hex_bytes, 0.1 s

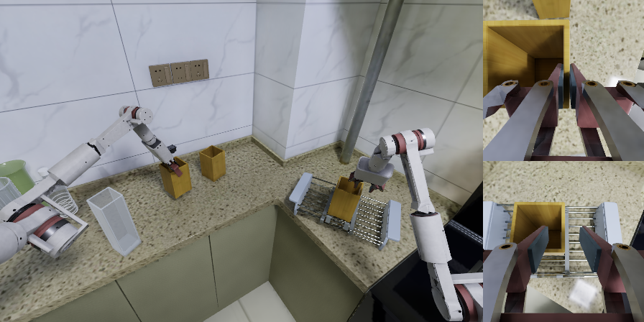R 424 534 596, 30 82 49, 86 -1 -51, 40. L -255 575 727, 26 92 28, 74 -1 -67, 6. Base. Head 0 36. Camera 730, 0 58 81, 100 0 0

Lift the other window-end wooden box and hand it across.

8008008008008008007A381483E7EB7EC80A82CFFF800800800800800
